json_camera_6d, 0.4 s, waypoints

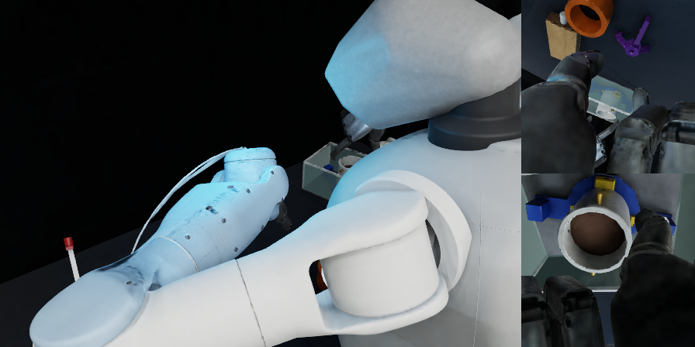R 255 -58 1308, 1 58 81, 100 2 -3, 92, tips -67 -40 198, -69 -147 199, -27 -76 98, -7 -80 92, 11 -87 83. L 28 87 919, 23 74 63, -45 -49 75, 43, tips -52 70 198, -50 123 199, -22 76 100, -3 78 94, 16 85 83. Camera 797, 0 -84 -55
{"right": {"position": [0.255, -0.058, 1.308], "rotation": [0.029, -0.812, 0.582, 0.999, 0.016, -0.028], "gripper": 0.092, "thumb": [-0.067, -0.040, 0.198], "index": [-0.069, -0.147, 0.199], "middle": [-0.027, -0.076, 0.098], "ring": [-0.007, -0.080, 0.092], "little": [0.011, -0.087, 0.083]}, "left": {"position": [0.028, 0.087, 0.919], "rotation": [-0.865, 0.454, -0.216, -0.445, -0.491, 0.749], "gripper": 0.043, "thumb": [-0.052, 0.070, 0.198], "index": [-0.050, 0.123, 0.199], "middle": [-0.022, 0.076, 0.100], "ring": [-0.003, 0.078, 0.094], "little": [0.016, 0.085, 0.083]}}

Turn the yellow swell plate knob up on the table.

{"right": {"position": [0.255, -0.058, 1.308], "rotation": [0.027, -0.813, 0.581, 1.000, 0.016, -0.025], "gripper": 0.095, "thumb": [-0.067, -0.040, 0.198], "index": [-0.069, -0.147, 0.199], "middle": [-0.027, -0.076, 0.098], "ring": [-0.007, -0.080, 0.092], "little": [0.011, -0.087, 0.083]}, "left": {"position": [-0.059, 0.078, 1.025], "rotation": [-0.921, 0.276, -0.275, -0.387, -0.569, 0.726], "gripper": 0.045, "thumb": [-0.052, 0.070, 0.198], "index": [-0.050, 0.122, 0.199], "middle": [-0.022, 0.076, 0.100], "ring": [-0.003, 0.078, 0.094], "little": [0.016, 0.085, 0.083]}}
